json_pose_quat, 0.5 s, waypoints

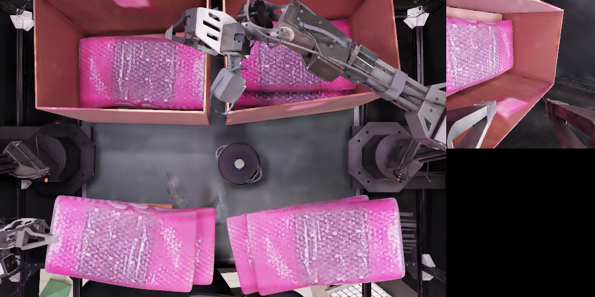R 225 74 352, 10 80 -59, -2 59 80, 53. L -194 403 157, -14 -99 1, 0 1 100, 31. Camera 8 -2 921, 2 0 -100, -1 -100 0
{"right": {"position": [0.225, 0.074, 0.352], "rotation": [0.049, 0.013, 0.892, 0.450], "gripper": 0.053}, "left": {"position": [-0.194, 0.403, 0.157], "rotation": [0.707, 0.704, -0.050, -0.048], "gripper": 0.031}}

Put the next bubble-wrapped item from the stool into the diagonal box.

{"right": {"position": [0.191, 0.012, 0.366], "rotation": [0.074, 0.028, 0.912, 0.403], "gripper": 0.054}, "left": {"position": [-0.194, 0.403, 0.156], "rotation": [0.707, 0.704, -0.052, -0.048], "gripper": 0.000}}
